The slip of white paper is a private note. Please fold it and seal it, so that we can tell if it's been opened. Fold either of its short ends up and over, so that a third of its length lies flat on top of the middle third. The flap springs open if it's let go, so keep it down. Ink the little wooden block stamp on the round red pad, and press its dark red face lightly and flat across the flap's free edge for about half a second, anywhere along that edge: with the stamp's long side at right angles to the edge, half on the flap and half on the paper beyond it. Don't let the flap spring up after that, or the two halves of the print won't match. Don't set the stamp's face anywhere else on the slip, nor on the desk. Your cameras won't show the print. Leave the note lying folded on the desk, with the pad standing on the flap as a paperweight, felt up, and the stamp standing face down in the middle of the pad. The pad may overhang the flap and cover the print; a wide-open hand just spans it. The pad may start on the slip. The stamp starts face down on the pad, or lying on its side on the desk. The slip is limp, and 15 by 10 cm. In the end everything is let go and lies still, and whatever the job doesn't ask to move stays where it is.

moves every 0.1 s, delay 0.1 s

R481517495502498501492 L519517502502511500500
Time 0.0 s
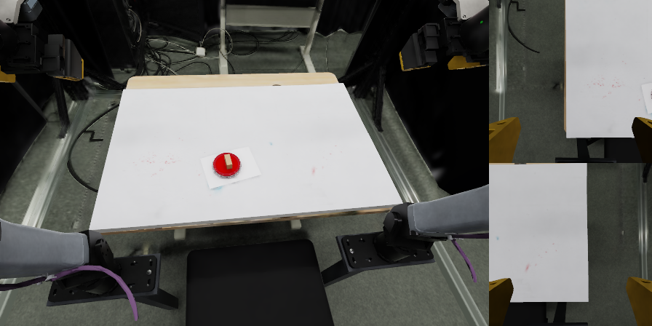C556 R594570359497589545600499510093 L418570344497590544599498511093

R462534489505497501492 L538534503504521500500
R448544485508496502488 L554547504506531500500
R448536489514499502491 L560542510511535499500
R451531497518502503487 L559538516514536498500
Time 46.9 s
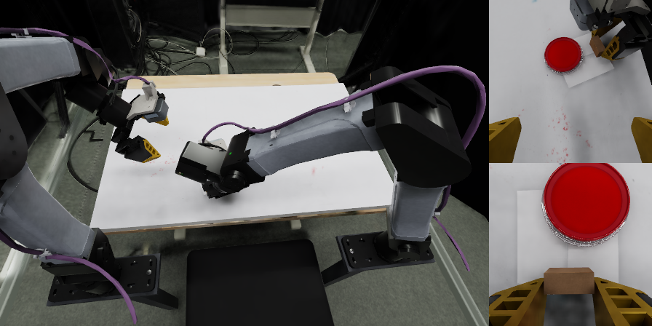C556 R490641332485588546593497537034 L459614343566575497499498400092

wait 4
R499499499
R498499499
R497499498
R497499498
R498501498
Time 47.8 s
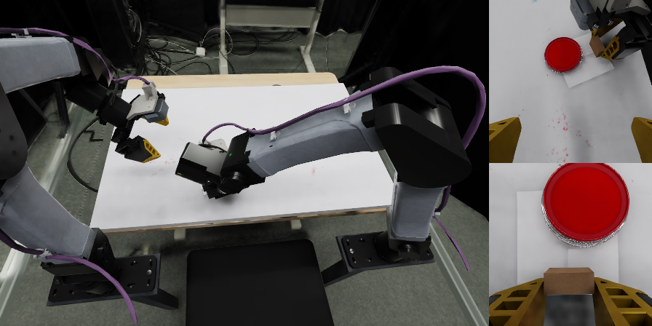C556 R490641332485587546593497536034 L459614343566575497499498400092

R498503499499500499490
R499505499
R500507500499500498490
R500507500
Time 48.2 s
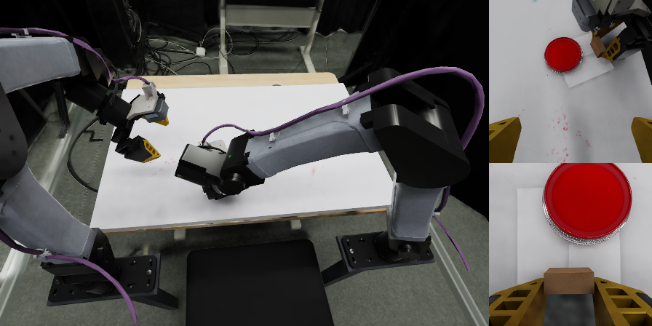C556 R490642331485587546593496537034 L459614343566575497499498400092

R500507500499500498490
R500507499
R500507499499500498490
R501509499499500497490
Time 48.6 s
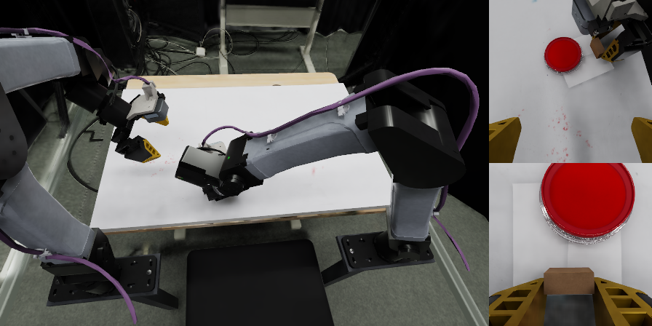C556 R491643331486588546593495537034 L459614343566575497499498400092

R502510499499500497490
R500500500500500500490
hold
hold
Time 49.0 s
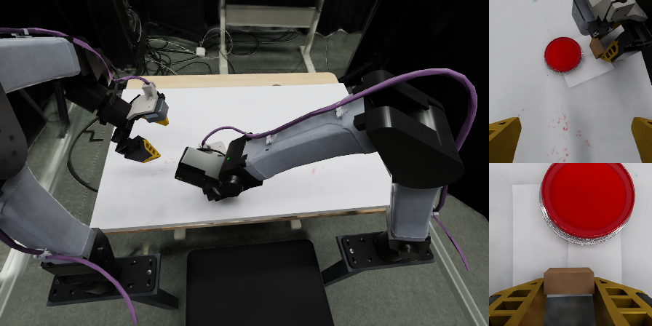C556 R491643331486587547593495536034 L459614343566575497499498400092

hold
R501502499
R501503499
R501503499
R501502499
R497492500500500502490
R493481501501500505490
R490468502502500509490
R486455503502500512490
R486458518502500510490
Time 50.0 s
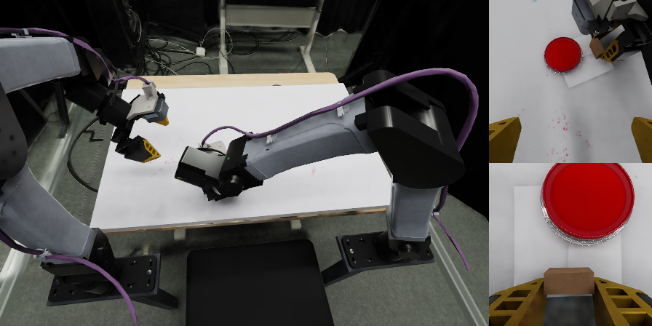C556 R490642332485587547593496536034 L459614343566575497499498400092

R487467530500500507490
R489477531500499504490
R492483533499498501490
R493490526498497498490
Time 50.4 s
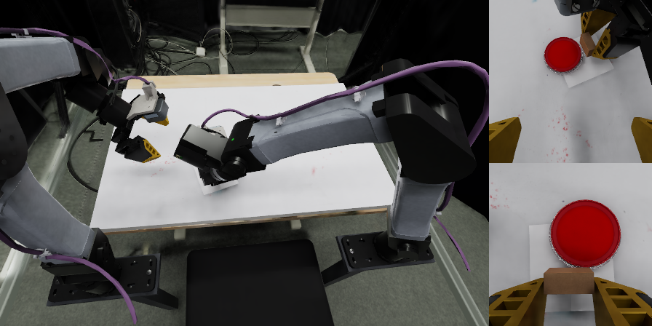C556 R488635339481585549594502534034 L459614343566575497499498400092

R492494522498496497490
R495498519497496496490
R499500515497496495490
R500499509498496496490
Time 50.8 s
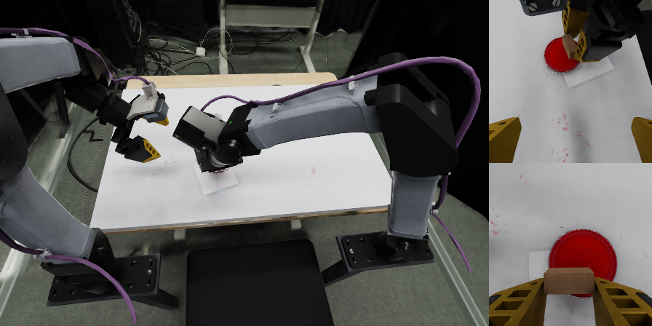C556 R486633345480585549594503534034 L459614343566575497499498400092

R499501506498496497490
R498503504498496497490
R498505505499497497490
R499506506499497497490
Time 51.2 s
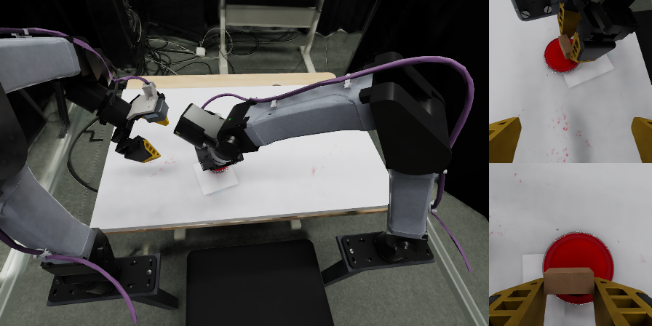C556 R486635347482586548594500535034 L459614343566575497499498400092

R498506506499497497490
R498503506
R497500506
R496498506
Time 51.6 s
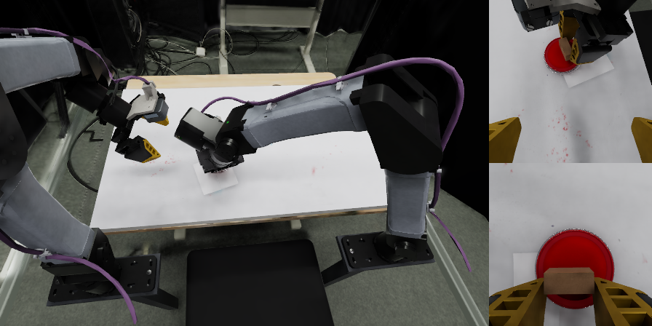C556 R487638347484587547593498536034 L459614343566575497499498400092

R496497505
R496496505
R496497505
R496497505
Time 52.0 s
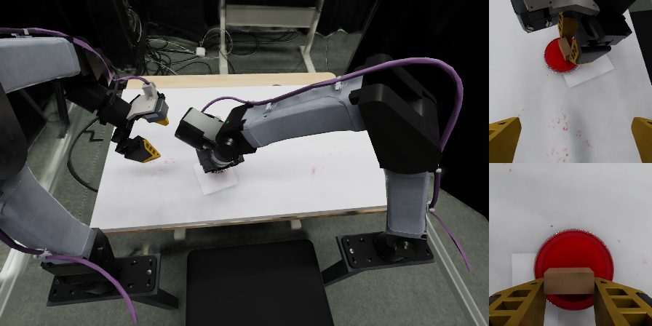C556 R487638348484587547593497536034 L459614343566575497499498400092

R497497503
R499499500
hold
R501501498
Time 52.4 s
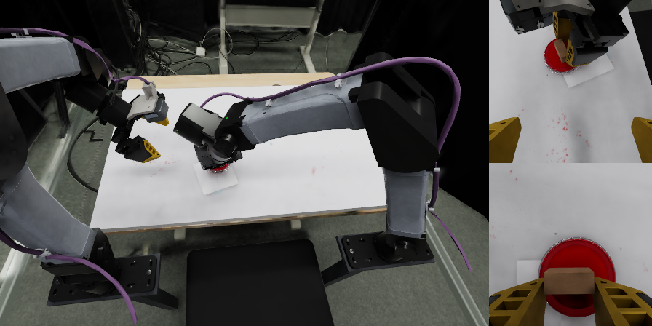C556 R486637349483587547593498538034 L459614343566575497499498400092

R501501499
hold
hold
hold
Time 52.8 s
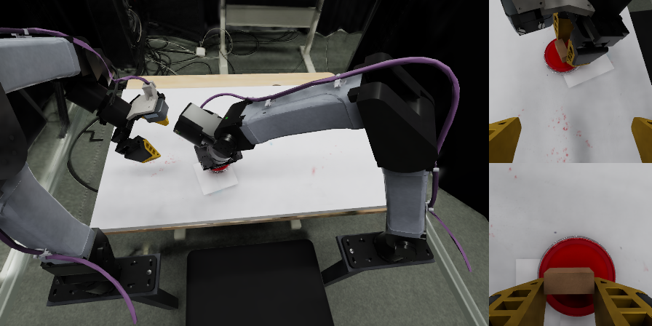C556 R486637349483587546593498538034 L459614343566575497499498400092

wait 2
R501499500
R502500501
R504500501
R505500501
R505502501
R506504500
R506505500500501499490
R506507500
R506509500
R507511499499501498490
R507512499
R508514499499501497490
R508514499
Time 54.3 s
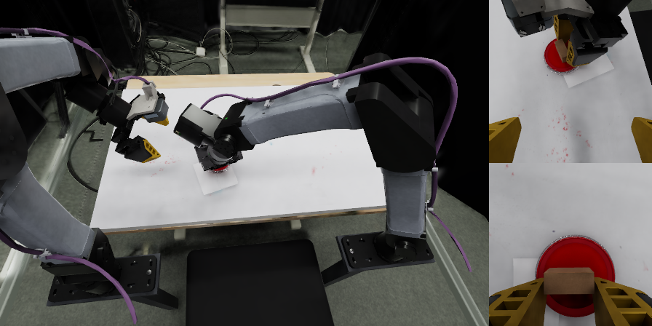C556 R486638349484587546593497538034 L459614343566575497499497400092

R508513499
R508513499499500497490
R508514499499500497490
R508515499499501497490
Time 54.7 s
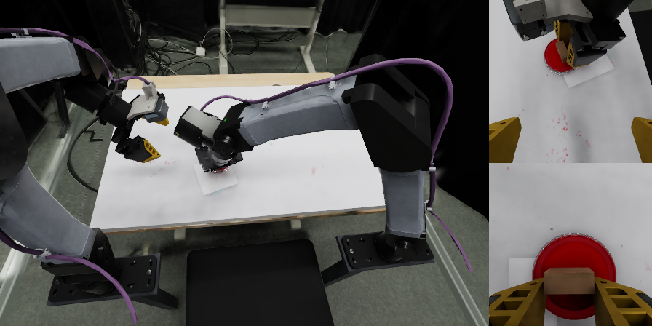C556 R487639348485588545593496538034 L459614343566575497499497400092

R508516499499501497490
R509517498499501496490
R500500500500500500490
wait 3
R501501500500500500527
R501501500500500500527
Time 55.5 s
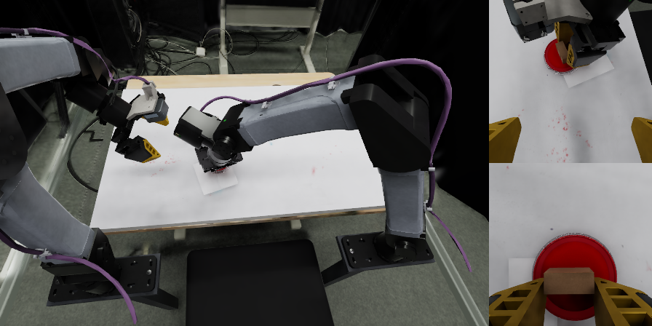C556 R487640349485588545593496538038 L459614343566575497499497400092

R501501500500500500518
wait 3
R498490501501500502500
R495479502502500505500
R492465503503500508500
R490452504505500511500
R498439499505500511500
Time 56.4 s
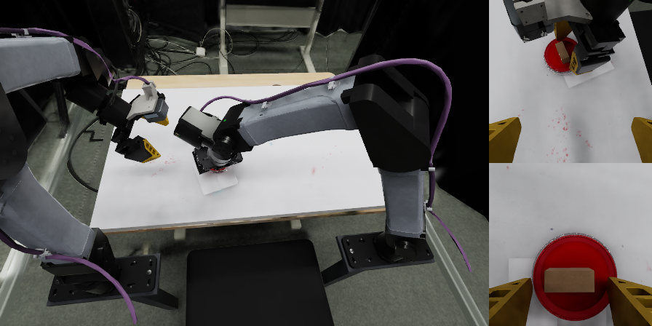C556 R487639349485588545593497538059 L459614343566575497499497400092

R506431494504500510500
R517438488503500508500
R524454485502500505500
R529472484
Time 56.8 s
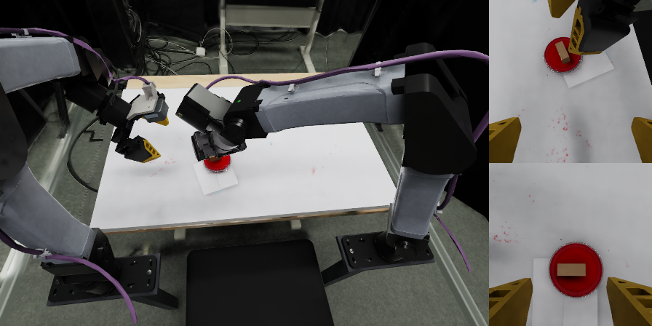C556 R487623348477584549593504538059 L459614343566575497499497400092

R527484483
R518489487
R514487488
R513486489
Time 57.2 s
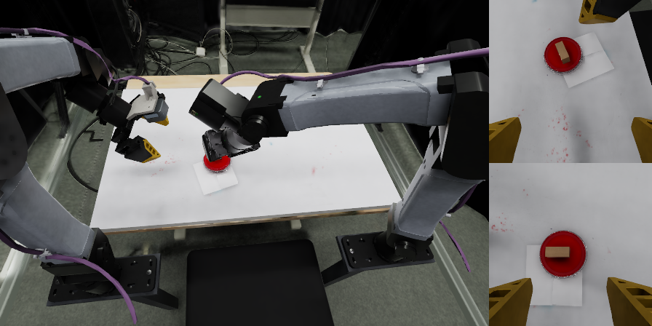C556 R494620345478585548592503538059 L459614343566575497499497400092

R515486489
R514485490501501502500
R513486491501502502500
R512487491501502503500
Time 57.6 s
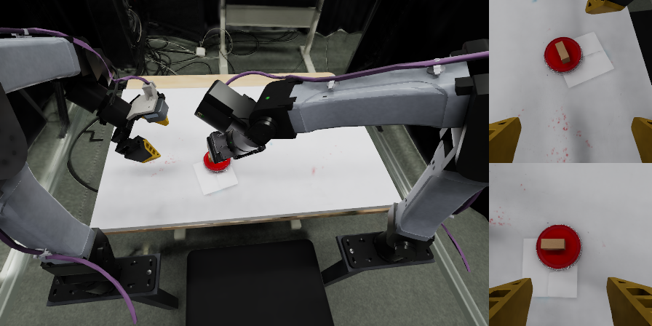C556 R497618343478585548592502539059 L459614343566575497499497400092

R513488490501502503500
R512488492501502503500
R508488494502502503500
R506489495502502503500
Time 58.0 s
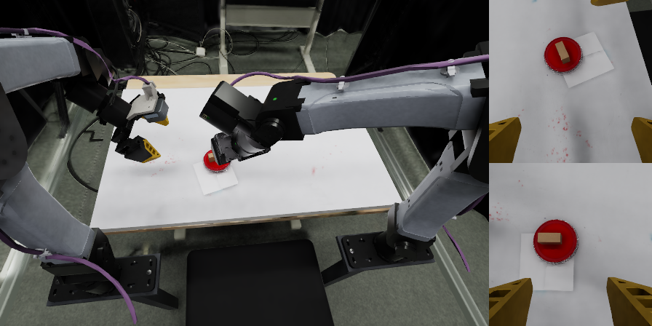C556 R499618342478585548592502539059 L459614343566575497499497400092

R505490495501502503500
R505490496501502503500
R505489497502502503500
R504490497502502502500
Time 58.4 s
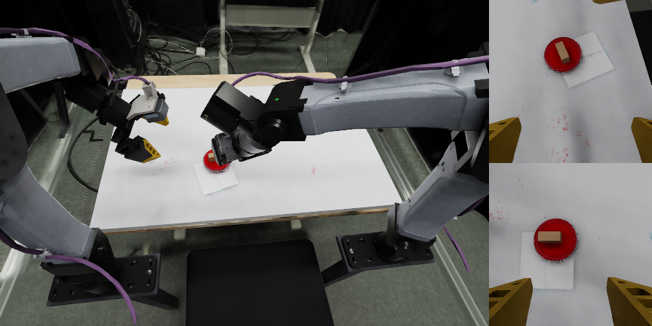C556 R499617341477585548592503539059 L459614343566575497499497400092

R503494499
R502498500
R502501501
R502501501
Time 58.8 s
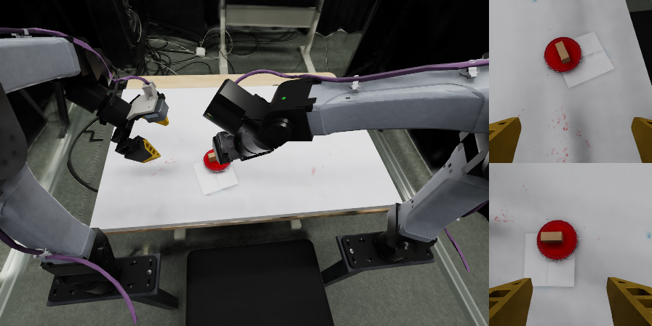C556 R500615340476584549593504538059 L459614343566575497499497400092

hold
hold
hold
hold
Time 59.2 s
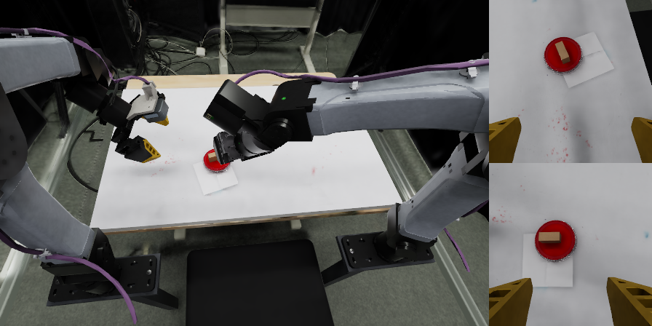C556 R500615340477584550593504537059 L459614343566575497499497400092

hold
hold
hold
hold
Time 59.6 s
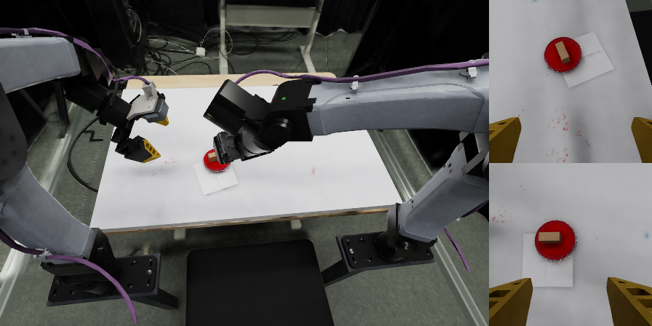C556 R500615340477584550593504537059 L459614343566575497499497400092

hold
hold
hold
hold
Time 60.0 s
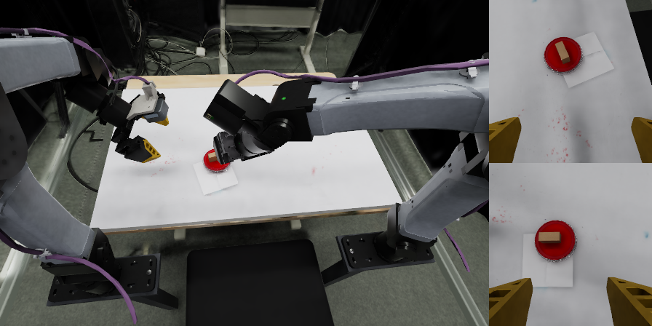C556 R500615340477584550593504537059 L459614343566575497499497400092

hold
hold
